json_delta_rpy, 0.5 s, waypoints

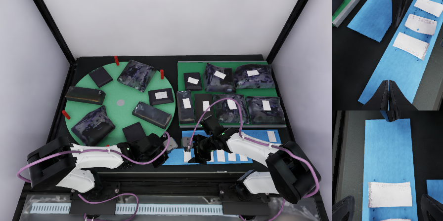R 156 -91 47, -2 59 -81, 100 3 -1, 68. L 156 6 61, 33 -61 -72, -88 -47 0, 0. Camera -166 -7 965, 51 2 -86, 2 -100 -2

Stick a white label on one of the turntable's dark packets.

{"right": {"position": {"x": 0.2, "y": 3.2, "z": -18.6}, "rotation": {"roll": 2.4, "pitch": 0.1, "yaw": 0.4}, "grip": 0.77}, "left": {"position": {"x": -0.1, "y": 0.1, "z": -0.1}, "rotation": {"roll": 0.0, "pitch": 0.0, "yaw": -0.1}}}
